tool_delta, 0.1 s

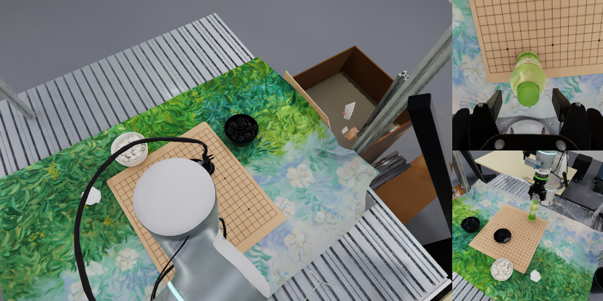R -74 767 122, -1 100 1, 86 0 51, 66. Camera 996, 0 89 45, 100 0 0

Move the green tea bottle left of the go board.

R495501515500498500460
